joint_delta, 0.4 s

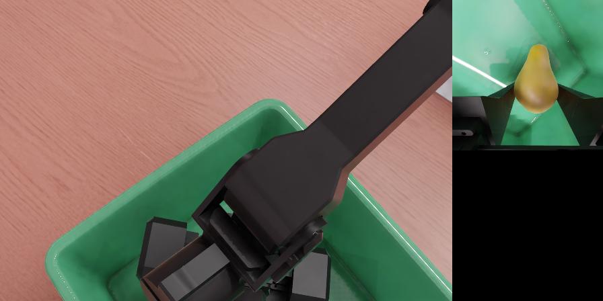R joints -10 128 104 -55 5 -43, 460 -102 37, 15 -12 -98, 52 -84 18, 55. Camera 555 -17 698, -30 -25 -92, -64 77 0

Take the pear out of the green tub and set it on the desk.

R496451625341505510479
